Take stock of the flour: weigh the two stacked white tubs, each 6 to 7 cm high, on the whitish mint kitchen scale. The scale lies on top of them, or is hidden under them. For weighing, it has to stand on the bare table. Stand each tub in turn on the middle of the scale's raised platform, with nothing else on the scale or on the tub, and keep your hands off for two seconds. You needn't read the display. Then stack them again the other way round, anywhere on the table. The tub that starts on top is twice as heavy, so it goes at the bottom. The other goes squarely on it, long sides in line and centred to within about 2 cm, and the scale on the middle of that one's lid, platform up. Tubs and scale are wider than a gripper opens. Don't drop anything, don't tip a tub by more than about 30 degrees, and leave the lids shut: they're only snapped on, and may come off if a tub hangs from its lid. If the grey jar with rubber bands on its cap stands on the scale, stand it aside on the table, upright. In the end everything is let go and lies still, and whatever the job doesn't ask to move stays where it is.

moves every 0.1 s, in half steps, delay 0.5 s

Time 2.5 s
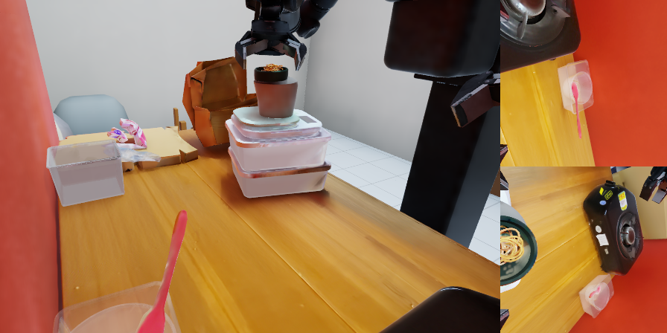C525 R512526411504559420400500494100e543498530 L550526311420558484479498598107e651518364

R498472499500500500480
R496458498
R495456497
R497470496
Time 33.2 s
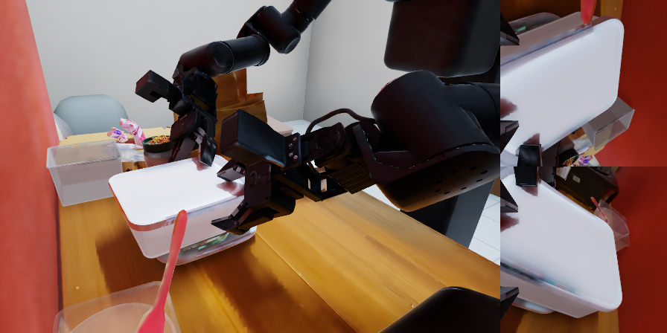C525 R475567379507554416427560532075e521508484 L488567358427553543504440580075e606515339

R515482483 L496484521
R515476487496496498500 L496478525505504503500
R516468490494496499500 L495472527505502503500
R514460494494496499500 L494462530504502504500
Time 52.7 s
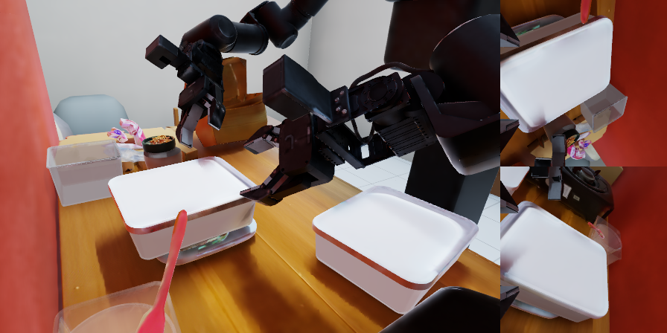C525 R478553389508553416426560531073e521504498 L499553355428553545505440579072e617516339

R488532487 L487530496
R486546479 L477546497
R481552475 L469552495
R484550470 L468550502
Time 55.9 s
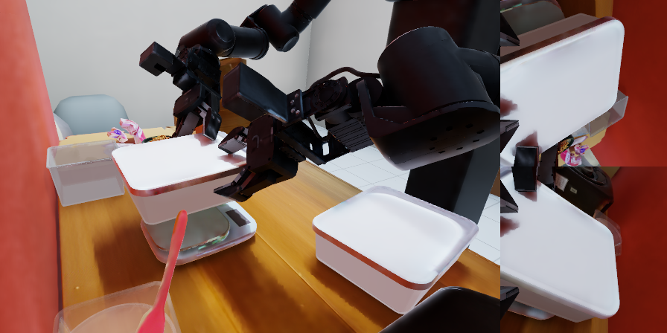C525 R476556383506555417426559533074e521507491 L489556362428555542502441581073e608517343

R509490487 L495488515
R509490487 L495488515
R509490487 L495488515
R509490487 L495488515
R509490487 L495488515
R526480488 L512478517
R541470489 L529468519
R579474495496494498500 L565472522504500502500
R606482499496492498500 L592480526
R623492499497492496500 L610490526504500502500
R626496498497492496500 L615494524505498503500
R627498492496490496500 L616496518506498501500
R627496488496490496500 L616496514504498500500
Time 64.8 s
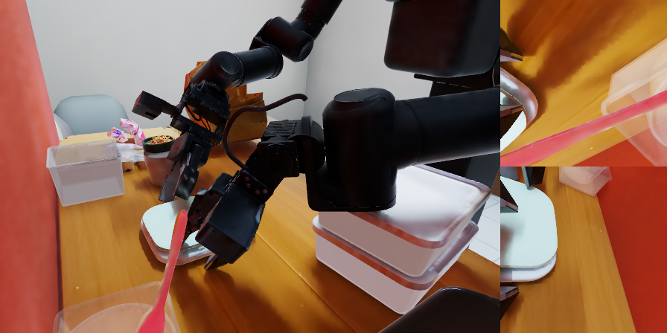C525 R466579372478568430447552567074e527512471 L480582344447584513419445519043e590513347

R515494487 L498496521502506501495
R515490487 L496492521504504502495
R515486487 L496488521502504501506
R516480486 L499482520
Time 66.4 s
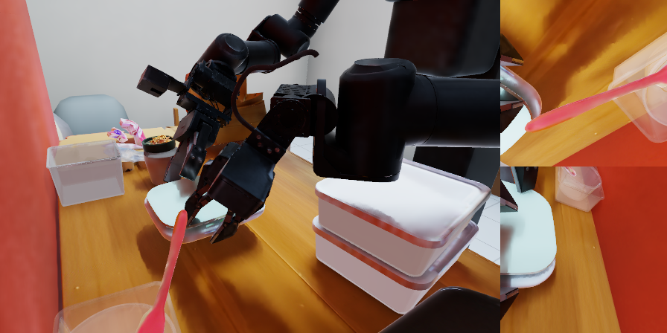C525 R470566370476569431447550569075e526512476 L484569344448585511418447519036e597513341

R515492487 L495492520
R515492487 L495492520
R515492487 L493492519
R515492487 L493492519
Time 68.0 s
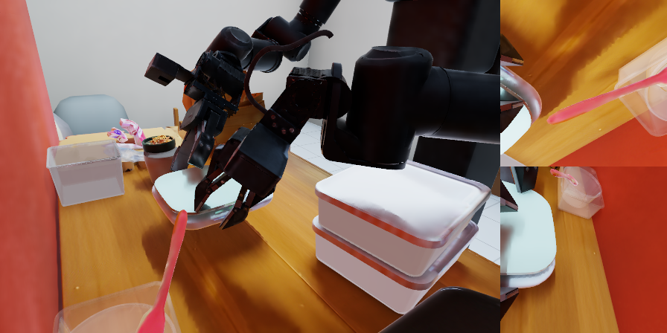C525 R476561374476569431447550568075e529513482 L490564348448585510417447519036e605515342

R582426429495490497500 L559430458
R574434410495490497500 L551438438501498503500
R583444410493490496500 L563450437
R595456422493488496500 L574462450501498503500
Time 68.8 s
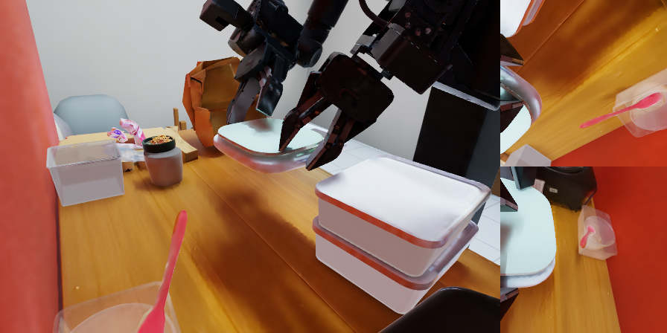C525 R505537364480569431444550566076e538518479 L521538339447585508417447514036e635511335

R619512472497488496500 L601518499502498501500
R612512473497490496500 L595520498
R592518477497490496500 L573526501504498500500
R574524481496492496500e504502500 L556532504
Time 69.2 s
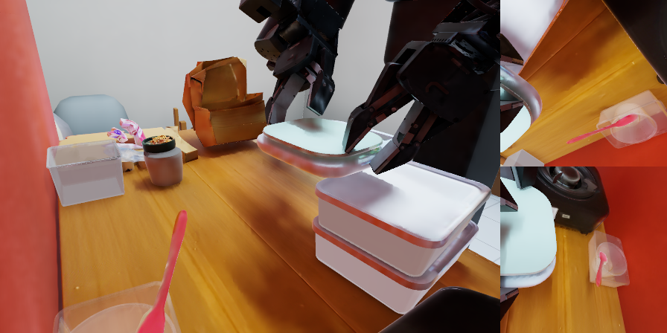C525 R522536357482568429442551564076e543520474 L538538333446584506417446511036e652503334

R547526488496494494500e487496507 L528530507
R530524495499492497500 L509526513
R515510496 L496514516
R515500496 L496504516
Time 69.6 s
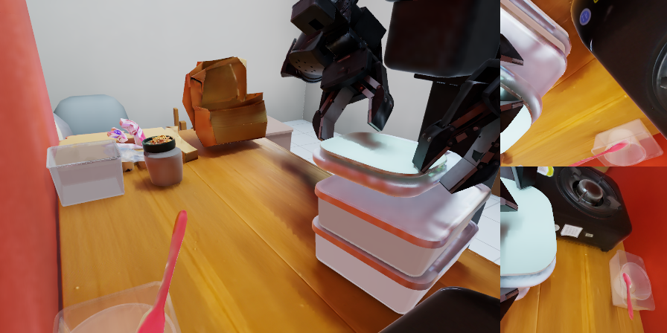C525 R540542353484568429439550561076e547522473 L558544329446584504416446508036e669495341

R507496504e479494512 L498498508503504504514
R501498512e472492520 L500496500503504504506
R495490520 L507488490502502501507
R487484525 L515484483
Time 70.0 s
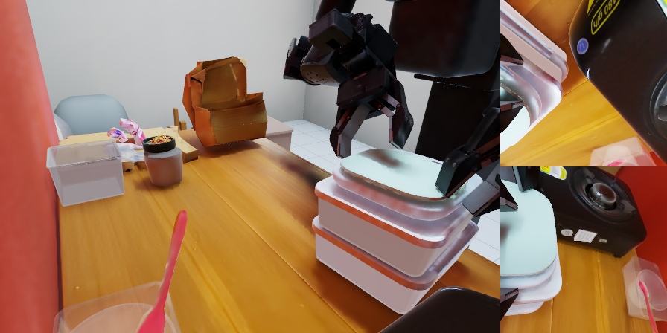C525 R543546352486568428438551560076e546522474 L560548329447584504416446508036e673493343

R495474529495500506500 L522474491504504504511
R504466533493500510500 L525466504511510510510
R516466535493498510500e495496542 L530464504513510513514
R520464532490496511500e495494540 L530462506515510514510
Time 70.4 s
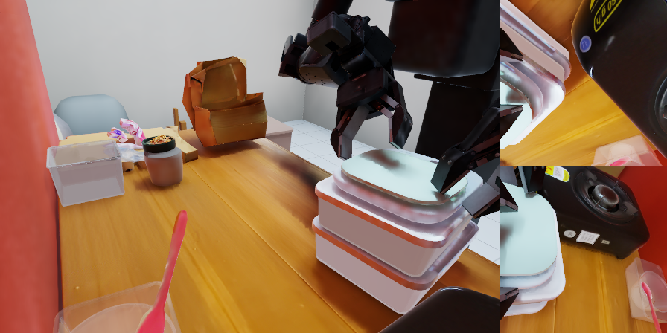C525 R544545354489568427438552559074e544521477 L560547329445583507417445508045e673492343

R518472527493496510500 L527472505513508511510
R515480523495498506500 L521480502510506507506
R509492513 L513490502505504503500
R505500507 L505498498
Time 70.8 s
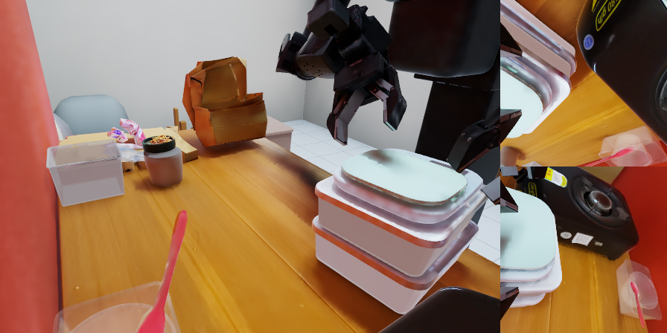C525 R544539360485563424435551556074e543520483 L564540330440578516422438509058e676489344

hold
hold
hold
hold
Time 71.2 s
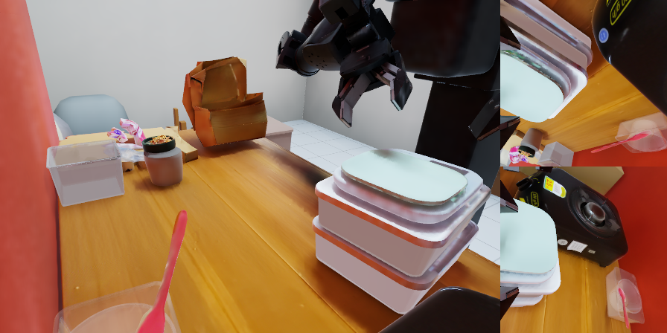C525 R546534364483559421431550553074e542519488 L568535331436573525427432508067e679486344

hold
hold
hold
hold
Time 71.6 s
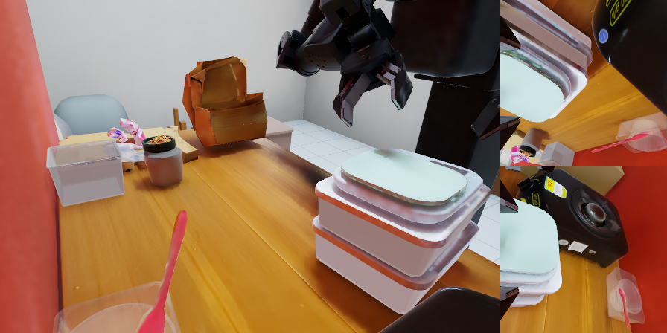C525 R546534364483559421431550553074e542519489 L568535331436573525427433508067e679485344

hold
hold
hold
hold
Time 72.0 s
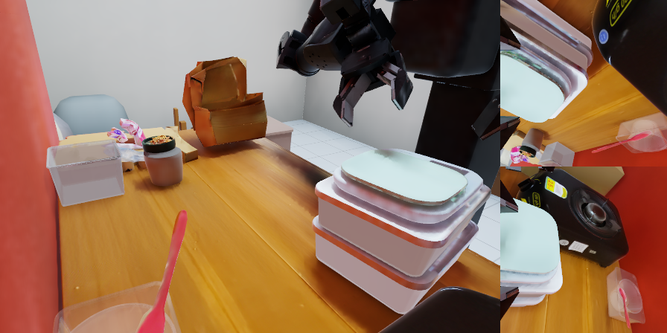C525 R546534364483559421431550553074e542519489 L568535331436573525427433508067e679485344

hold
hold
hold
hold
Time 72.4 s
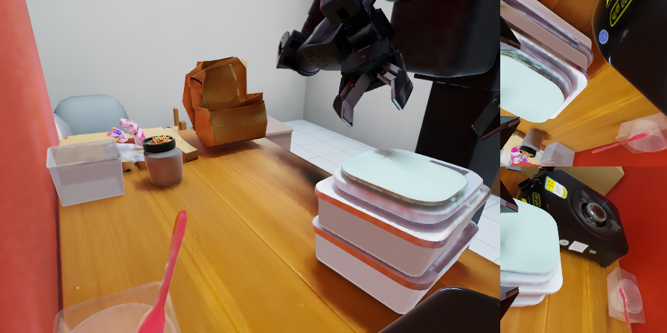C525 R547534364483559421431550553074e542519489 L568535331436573525427433508067e679485344

done
